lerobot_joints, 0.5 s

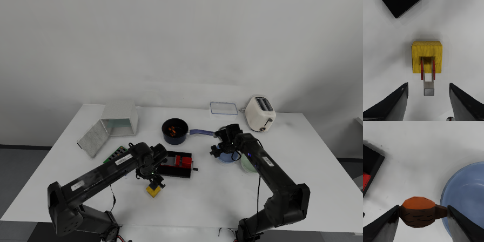R joints 12 89 77 -53 -11 -10, 357 -196 119, 32 28 -90, 43 -90 -13, 50. L joints -43 83 76 -81 -1 -5, 179 133 128, 0 0 -100, -63 -78 0, 43. Camera -80 8 824, 68 -1 -73, 3 -100 3
{"right_j1.pos": 11.7, "right_j2.pos": 89.0, "right_j3.pos": 76.9, "right_j4.pos": -53.1, "right_j5.pos": -11.2, "right_j6.pos": -10.3, "right_grip.pos": 57, "left_j1.pos": -43.1, "left_j2.pos": 82.9, "left_j3.pos": 75.8, "left_j4.pos": -81.1, "left_j5.pos": -1.3, "left_j6.pos": -5.0, "left_grip.pos": 49}

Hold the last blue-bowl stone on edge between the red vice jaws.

{"right_j1.pos": 17.2, "right_j2.pos": 83.7, "right_j3.pos": 70.7, "right_j4.pos": -41.6, "right_j5.pos": -22.4, "right_j6.pos": -19.3, "right_grip.pos": 49, "left_j1.pos": -35.3, "left_j2.pos": 92.4, "left_j3.pos": 92.0, "left_j4.pos": -85.8, "left_j5.pos": 9.9, "left_j6.pos": -3.6, "left_grip.pos": 50}
